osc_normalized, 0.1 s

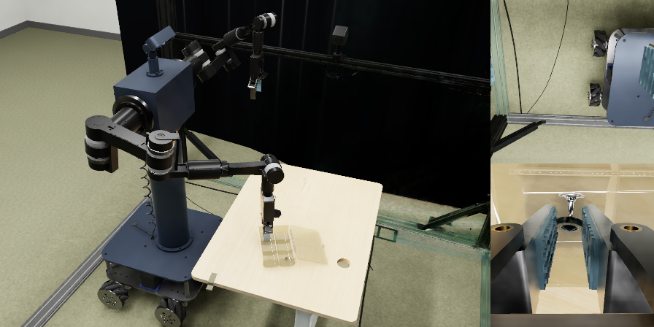R 535 -193 26, 1 0 -100, 43 -90 0, 16. L 267 452 289, -1 -3 -100, 2 -100 3, 84. Camera 914 -1472 1278, -28 78 -56, 94 34 0

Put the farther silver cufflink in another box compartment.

[-0.002, -0.002, -0.004, -0.002, 0.002, -0.012, 0.30, 0.000, 0.000, 0.000, 0.000, 0.000, 0.000, -1.00]
